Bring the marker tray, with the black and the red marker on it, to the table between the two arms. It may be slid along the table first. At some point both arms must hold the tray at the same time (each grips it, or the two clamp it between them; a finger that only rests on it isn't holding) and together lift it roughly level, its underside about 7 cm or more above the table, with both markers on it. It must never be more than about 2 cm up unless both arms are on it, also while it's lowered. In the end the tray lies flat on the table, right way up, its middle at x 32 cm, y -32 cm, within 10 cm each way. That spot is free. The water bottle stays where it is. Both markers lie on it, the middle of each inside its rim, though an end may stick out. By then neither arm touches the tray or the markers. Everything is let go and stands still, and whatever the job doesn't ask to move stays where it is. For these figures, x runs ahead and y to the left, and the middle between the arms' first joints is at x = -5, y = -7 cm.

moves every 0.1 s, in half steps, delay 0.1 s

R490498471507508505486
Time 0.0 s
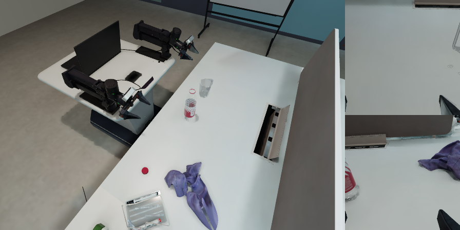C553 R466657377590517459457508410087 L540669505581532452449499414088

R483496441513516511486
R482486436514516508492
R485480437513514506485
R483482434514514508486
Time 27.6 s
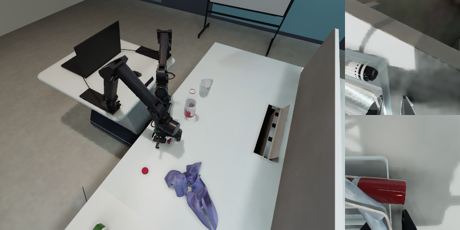C553 R487692353500600501477500403019 L491693391509591459520538590018

R501452502500500500507 L496448509498500501508
R499434503499500498507 L493428511496500500508
R499426503499500498514 L492422514496500500515
R498426504500500500511 L491420512496500500511
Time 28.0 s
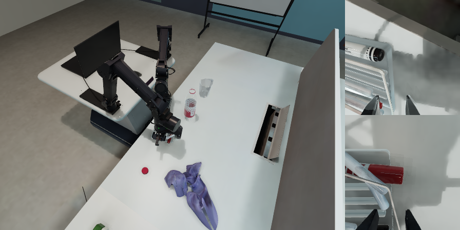C553 R488683353500600501478501403028 L492685394510591460521537590028

R496440505500500500512 L493436511497500502512
R496452505500500500507 L493448508497500502507
R497474502 L494468501
R498488501 L494482497
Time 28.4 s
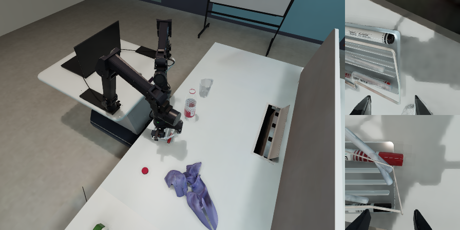C553 R488674354500600501478501402041 L491676397510591460521538590041

R498494501 L494486494
R500494500 L496486493
R500494500 L496486493
R500496500 L496488493
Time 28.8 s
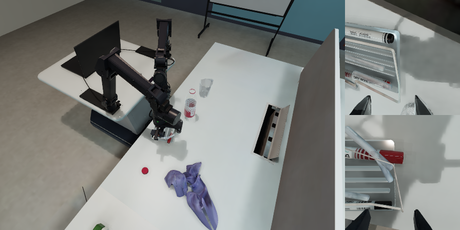C553 R487673354499600501478501402041 L491675397510591460521537590041

L497490495
L497492495
L497494495
L498498497
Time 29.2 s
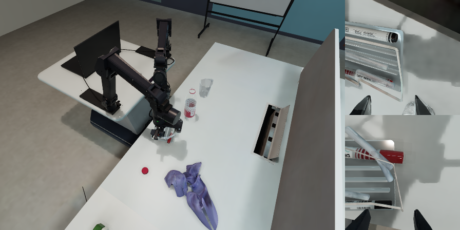C553 R487673354500600501478501402041 L491674397510591459521539590041

hold
hold
hold
hold
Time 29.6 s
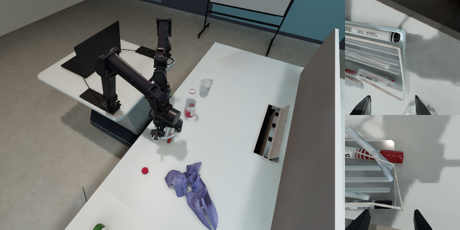C553 R487673354500600501478501402041 L490674396509590458521539590041

hold
hold
hold
hold
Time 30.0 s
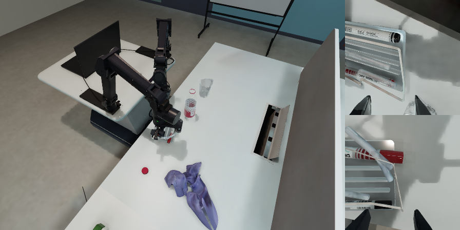C553 R487673354500600501478501402041 L490674396509590458521539590041

hold
hold
hold
hold
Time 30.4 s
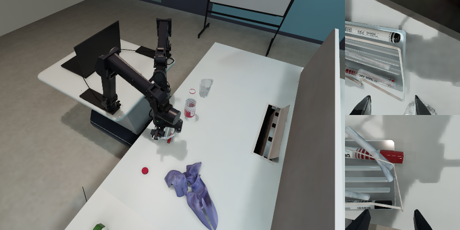C553 R487673354500600501478501403041 L490674396509590458521539590041

done
